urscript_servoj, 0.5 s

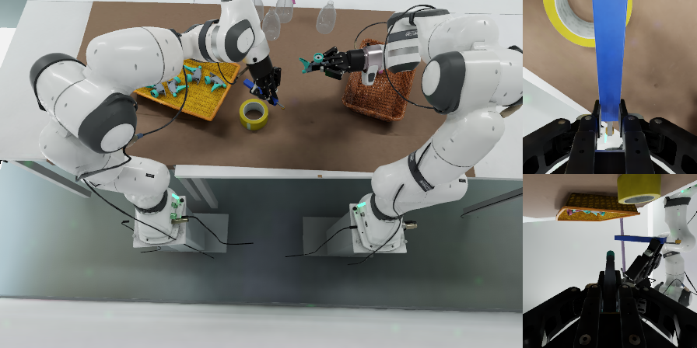R joints -1 7 0 -135 82 89 41, 441 -147 183, -11 99 -8, -99 -11 8, 16. L joints -14 -7 -34 -126 -34 118 -77, 310 -2 166, -29 -34 -89, 78 -63 -1, 20. Camera -278 19 1054, 33 1 -94, 3 -100 0
servoj([-0.0141, 0.1294, -0.0006, -2.3609, 1.4272, 1.5560, 0.7131]) # right
rq_move(209) # right
servoj([-0.2521, -0.1152, -0.5950, -2.2069, -0.5928, 2.0651, -1.3370]) # left
rq_move(197) # left

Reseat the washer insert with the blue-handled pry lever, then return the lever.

servoj([-0.1232, -0.0495, -0.1193, -2.2887, 0.9361, 1.5326, 1.3835]) # right
rq_move(255) # right
servoj([-0.2766, -0.0851, -0.6293, -2.4166, -0.6558, 2.3252, -1.2278]) # left
rq_move(254) # left
